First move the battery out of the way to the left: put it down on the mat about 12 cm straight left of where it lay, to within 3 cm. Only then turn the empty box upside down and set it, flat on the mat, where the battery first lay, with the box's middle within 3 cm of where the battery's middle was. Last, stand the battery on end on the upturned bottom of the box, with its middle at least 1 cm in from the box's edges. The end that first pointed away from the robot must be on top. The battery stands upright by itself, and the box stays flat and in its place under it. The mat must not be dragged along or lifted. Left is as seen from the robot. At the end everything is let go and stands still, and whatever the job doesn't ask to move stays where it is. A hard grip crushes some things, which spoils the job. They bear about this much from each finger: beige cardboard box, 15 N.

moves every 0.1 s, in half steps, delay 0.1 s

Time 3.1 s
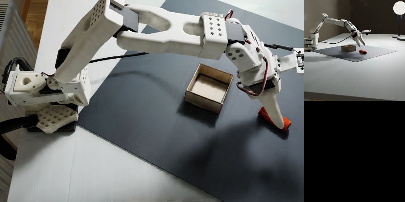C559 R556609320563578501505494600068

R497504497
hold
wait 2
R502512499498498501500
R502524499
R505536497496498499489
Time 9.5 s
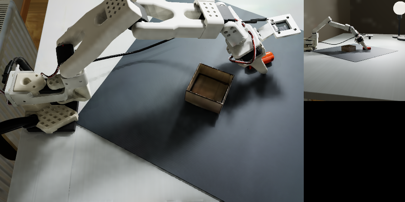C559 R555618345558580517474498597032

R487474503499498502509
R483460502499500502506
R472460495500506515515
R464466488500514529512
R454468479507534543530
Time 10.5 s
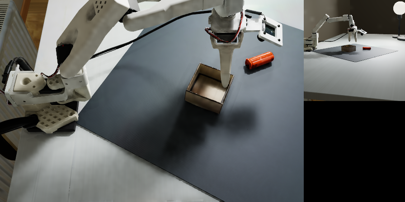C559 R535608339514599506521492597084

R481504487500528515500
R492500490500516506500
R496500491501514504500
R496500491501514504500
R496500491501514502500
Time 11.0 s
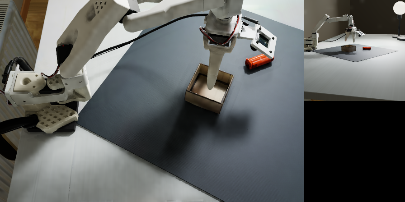C559 R533608338510599504528493596085

R498498491499512502500
R500500494499508502500
R499500498
hold
hold
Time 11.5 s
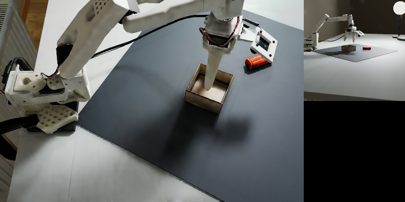C559 R533608337509599504533493594085

hold
R501510498499502502500
R501522498498502506500
R498536493497504510495
R497542489499506512495
R499530489498506508491
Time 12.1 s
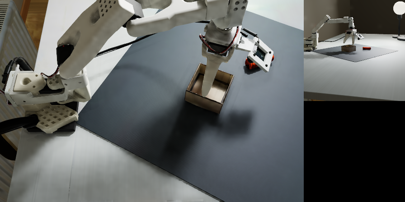C559 R531614335501600502536497593081

R498520491498504506494
R504506495500502500491
R504502499501502498491
R504500501501500498491
R504500501501500498491
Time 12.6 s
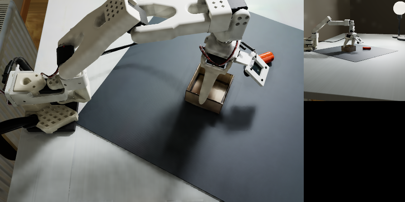C559 R531617334497600502538500592068

R502500501501500498491
R501502502500498500491
R502502501500500500495
R502500501500500500495
R500488500501500490495
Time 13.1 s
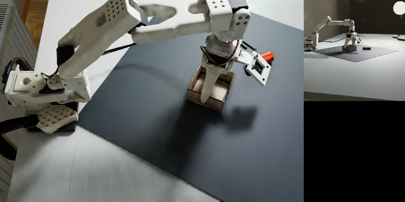C559 R531616334499600502539499592066

R504476501504500478505
R502470501503500474500
R502470501505500472500
R500482500502500484500
R498496501
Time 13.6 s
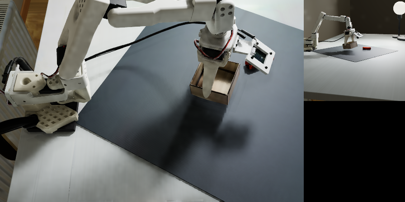C559 R533610334519598505537488592066

hold
hold
R503494497501496490500
R506490493502492478500
R512484485500484454500
R515480477494476438500
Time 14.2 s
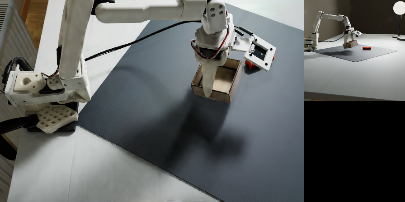C559 R535608333537593508533479592066

R512482472486474430500
R510486472480478428500
R505496472477482432500
R501504473474486435500
R498508477473490441500
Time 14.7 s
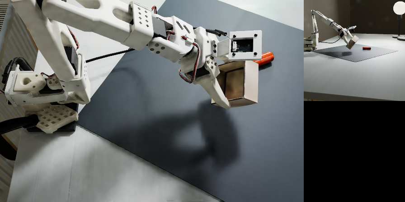C559 R539603326586550508504478597066

R498512479472494445500
R497518481473498453500
R496518482474500458500
R497522489478500473500
R500522494484500483500
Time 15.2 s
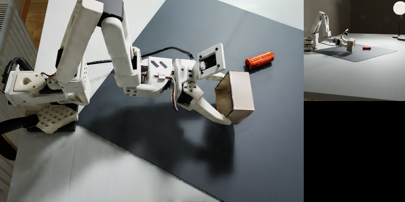C559 R537610322599515503498493600066

R503512497489500489500
R501510496490500497500
R501506498492500500514
R501504498491500502512
R501502498490500499509
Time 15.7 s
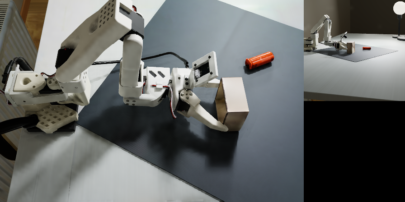C559 R537611322599511503498494600076

R502498499490500497500
R502498499490500497500
R502496499490500497500
hold
hold
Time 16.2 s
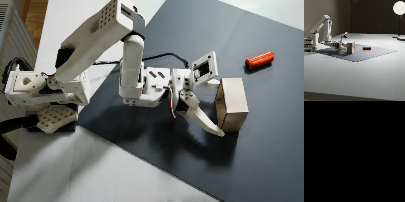C559 R537612322599510503498497600077

hold
hold
hold
hold
R501498504500498508508
R500496508500496516508
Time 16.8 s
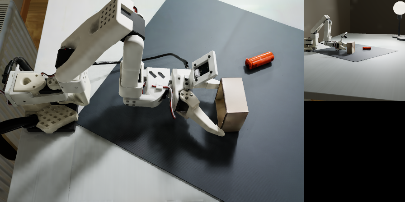C559 R538610322600510503498498600079

R495494511499496535506
R490496514498494551500
R487494511499494556500
R485496510499496558500
R485492510498496560500
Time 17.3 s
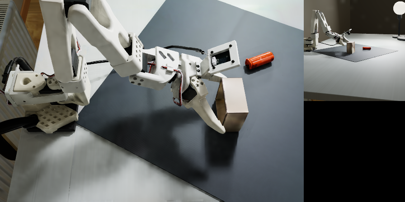C559 R536610322586550503498498600084

R489484509498494560500
R494486509497494564500
R500488508498496568500
R506494508499496564500
R511498507500496560500
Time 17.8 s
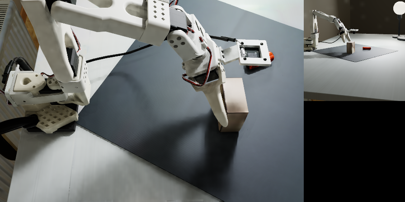C559 R535607322544590503498498600084

R510500509499496549500
R511500507499496541500
R506498508499498525500
R504496507501498513500
R500498506500498508500
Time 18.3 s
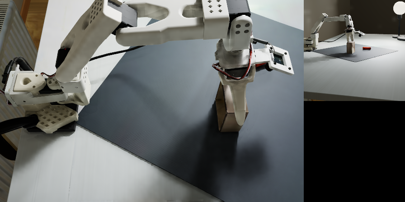C559 R537608323515599503498498600084

R498500506
R496498507
R494502507
R494502507
R494502507
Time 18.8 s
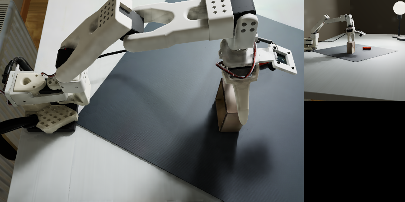C559 R538607323515599503498497600084

R495502505
R497500503
hold
hold
hold
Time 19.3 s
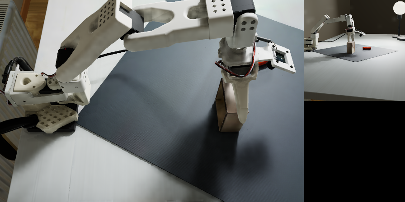C559 R537607323514599503497498600084

hold
R501504496501502498495
R504506493501504498495
R505506489501506498492
R510504486501508496494
R509504490501506496491
R506500491501506496491
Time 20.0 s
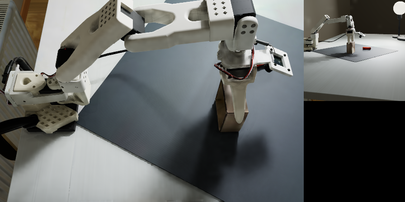C559 R537609323511599503497497600074

R504498493501504496491
R504498493501504496491
R504500493501504496491
R502500492501504498491
R502502494500504500495
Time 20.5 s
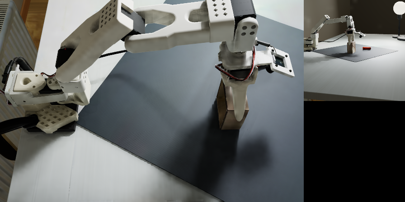C559 R537609323513599503498497600067

R501500496501502498495
R502490499501502490495
R505484497499502479505
R504476499499502473500
R502476499500502471500
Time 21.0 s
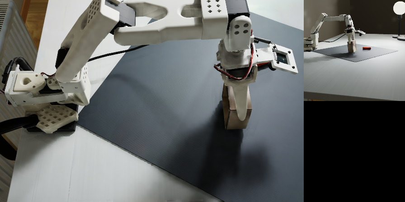C559 R539606322526597503498498600067

R500486500500502484500
hold
hold
hold
R506498500501500490500
R515498498499500479500
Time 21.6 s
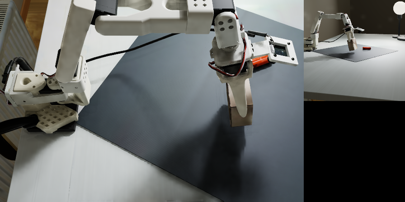C559 R539604322536593503498498600067

R526498495499502458500
R535500495499502442500
R533506494498502437500
R533508494499502435500
R526512495499502435500
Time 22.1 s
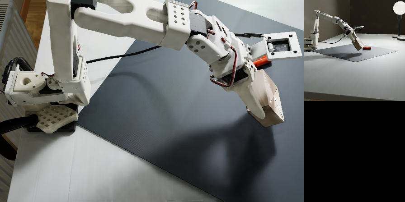C559 R549603321579562502499499600067

R522518494499502435500
R514530494500502448500
R514526495498502454500
R507528498500500469500
R502530499500500484500
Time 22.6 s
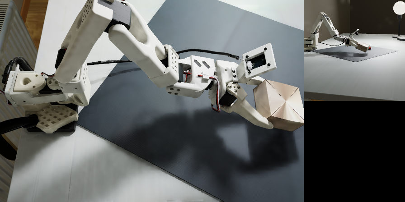C559 R552610320598522500500500600067

R501522498501500490500
R496520499
R494518498
R494518498
R496516499499500504514
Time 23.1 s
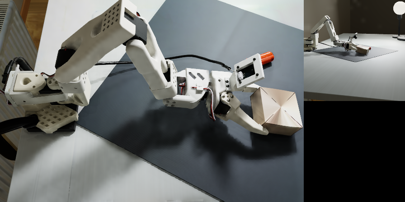C559 R553612320599513500500500600067

R496512499499500504511
R500504500499500502508
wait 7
R498496501
R496492505501498502500
R491480510501496513500
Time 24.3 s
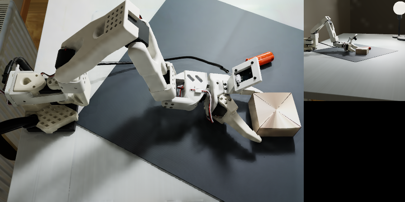C559 R552613320599515500500500600077

R486468513499496525500
R489466524498490539495
R492468537495486548495
R501480566489474549491
R509492588485464548491
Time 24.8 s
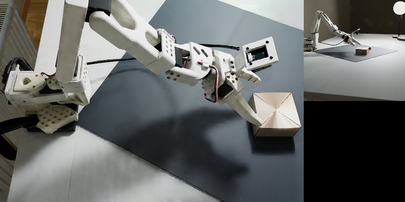C559 R549608326585552507492500600072

R514504595484460537491
R515514591486464527491
R508522569491474518491
R506512547494482507491
R501506525495488503491
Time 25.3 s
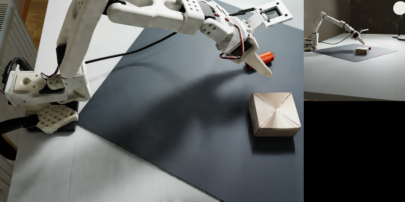C559 R552610344569570520470503595057

R500500516496492501491
R498500508496494499492
R498502508496494499495
R498500508496494499500
R498500508496494499500
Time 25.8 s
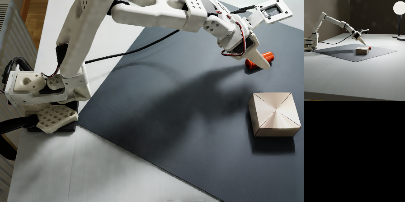C559 R553610345568570520468503595047

R498502508
R499500504
hold
hold
hold
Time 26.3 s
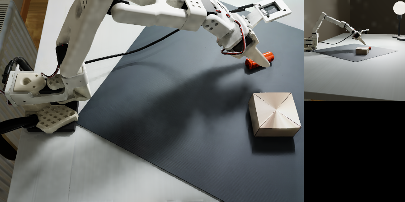C559 R552610346568570521467504594047

R505510504
R511518505
R517528505500500500493
R524530504501500496493
R516524500501500498495
R511510499
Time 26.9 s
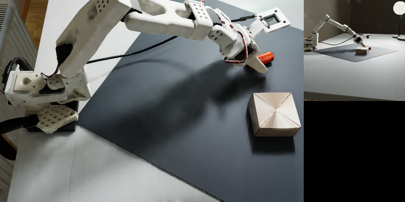C559 R555619347565573520466504594041

R509500498501502496460
R505500497501502498460
R503500497501502498471
R503500497501502498482
R503500497501502498482
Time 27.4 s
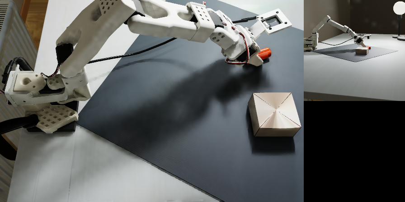C559 R556619347566572521466504594018

R501500496500502500482
R497484495
R493472494
R492462498
R488464497
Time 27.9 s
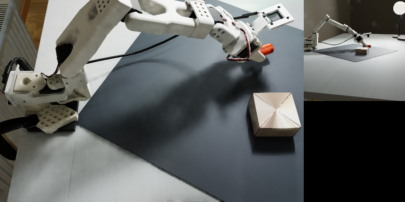C559 R555614347568570521466505594018

R491480495
R495494496
R497502497
hold
hold
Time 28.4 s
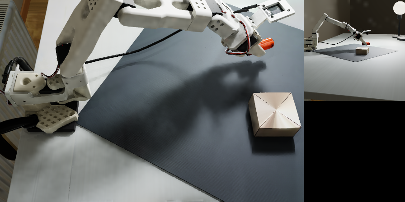C559 R554611346568571521466505594018

hold
hold
hold
hold
hold
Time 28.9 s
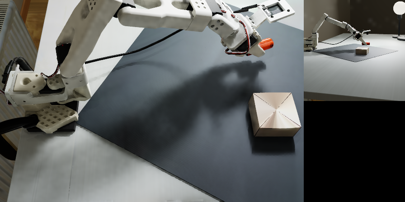C559 R554611346567571521466505594018

R486500492502502501490
R471500484502504501490
R441506467504510501490
R418506453506516502490
R406520448507520504490
R407530452509522505490
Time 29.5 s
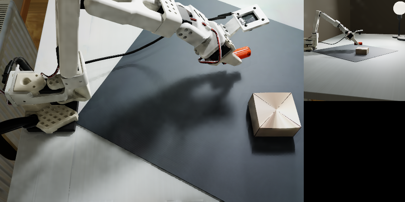C559 R538612339568571518470505595018

R433534465509518505490
R460532479508514502490
R482524489508510502490
R493518494506508502490
R501508496506508500514
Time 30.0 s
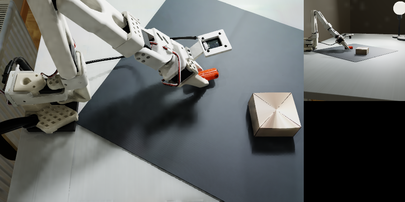C559 R529618334569571516475503597018

R499504496506508502514
R499502496506508502512
R499502496506508502500
R501502496506508502500
R499504496506508502500
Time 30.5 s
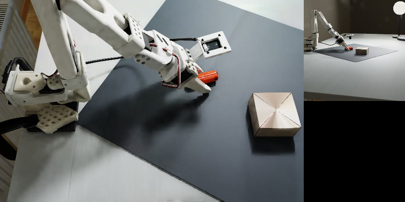C559 R529618334569571515477501597030

hold
R499498502500502508507
R498498506497498518507
R498492508493498540507
R499488510489496555500
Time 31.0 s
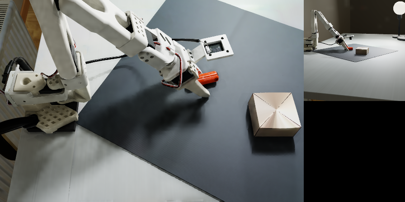C559 R528619333556582512478500598037

R504484509487498563500
R506484510488498567500
R508484510488498559500
R506484510490496553500
R506488510492496535500
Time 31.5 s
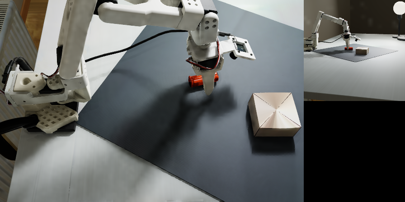C559 R528616334503600502479498598038

R504490509496498522500
R504494507498498508500
R502496507
R498498508
R498498508
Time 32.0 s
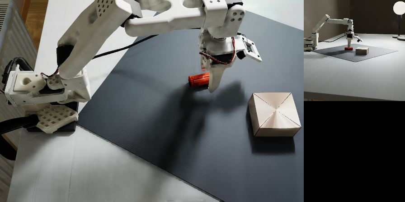C559 R529615334494600501479498598038

R498498508
R496498505
hold
hold
hold
hold
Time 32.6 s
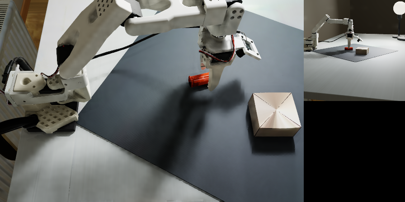C559 R528615335494600501478498598038

hold
R499508502500500500495
R498518499499502502495
R496522499
R498524499
R498514499500502500465
